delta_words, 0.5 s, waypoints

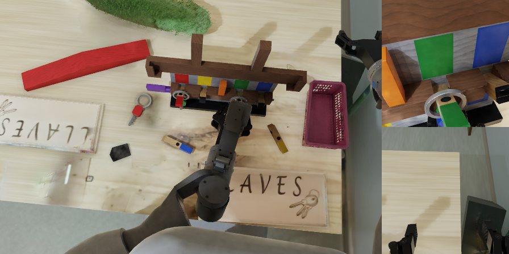R 364 668 392, 5 56 83, 100 -3 -4, 72. L 107 775 267, 28 42 86, 95 -1 -31, 23. Camera 841, 0 96 27, 100 0 0

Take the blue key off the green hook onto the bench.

L left 5 up 15 near 15 tipnear 8 cw 5 tipleft 3 close 11
